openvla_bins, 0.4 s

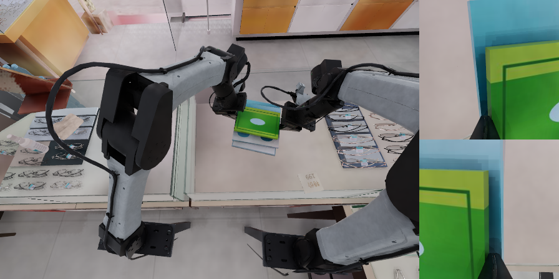R 247 -45 569, -25 28 93, 93 32 16, 0. L 91 -84 595, 36 41 84, 90 9 -43, 0. Camera 541, -4 -43 -90

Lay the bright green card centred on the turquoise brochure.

128 134 134 125 128 129 0 121 128 136 131 122 127 0
